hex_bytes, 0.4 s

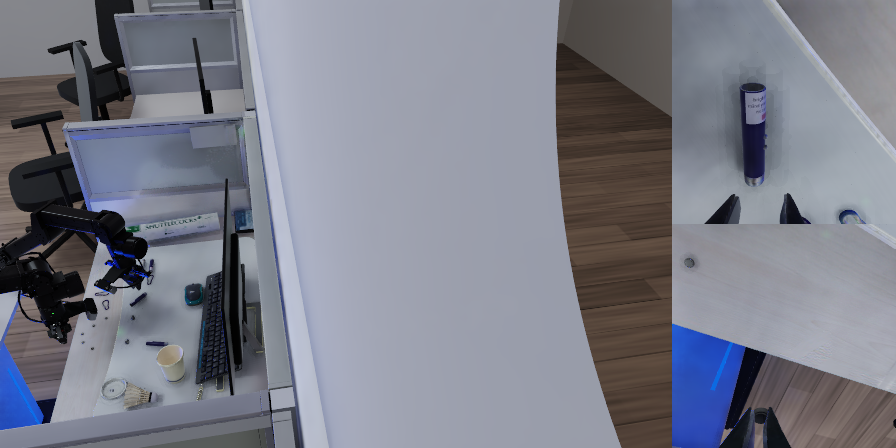R -747 1161 1011, -2 100 -1, 51 0 -86, 7. L -630 1201 1267, 11 99 1, -89 10 46, 22. Camera 1305, 0 60 80, 100 0 0

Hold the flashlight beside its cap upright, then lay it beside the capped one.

800800800800800800FFF7FB7AA92184583892EBFD
